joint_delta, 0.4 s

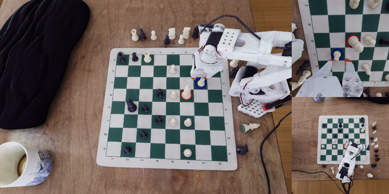R joints 27 -31 49 73 23, 118 -60 47, -1 -1 -100, 99 -11 -1, 23. Camera 226 196 575, 7 -36 -93, -99 5 -9

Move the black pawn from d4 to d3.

R412567438383802501
